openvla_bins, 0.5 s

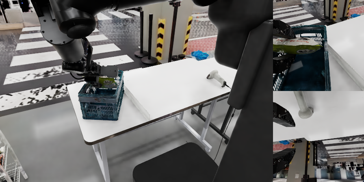R 628 -232 1184, -29 -9 95, -8 -99 -12, 58. L -199 -59 927, 4 16 99, -5 99 -16, 42. Camera 660, 1 -84 -55

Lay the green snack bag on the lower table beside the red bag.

72 118 124 147 71 95 157 127 96 79 200 131 124 98
